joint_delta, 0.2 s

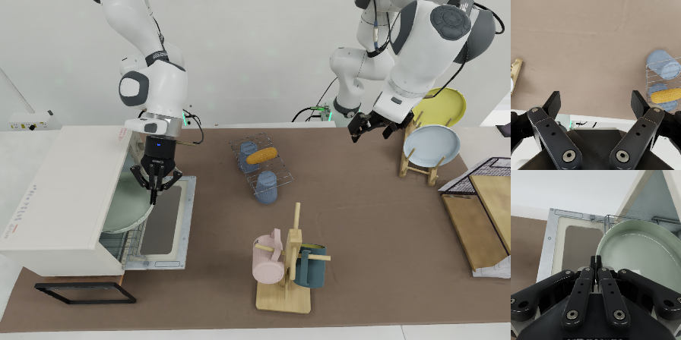R joints 24 -5 -11 -125 -56 153 54, 649 -299 270, 71 -18 -68, -3 -97 23, 3. L joints -26 3 7 -87 -5 83 -22, 519 277 348, -15 -4 -99, 14 -99 2, 88. Camera 1051 -58 916, -61 3 -80, 4 100 1

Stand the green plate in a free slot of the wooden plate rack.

R506498505517516473467497
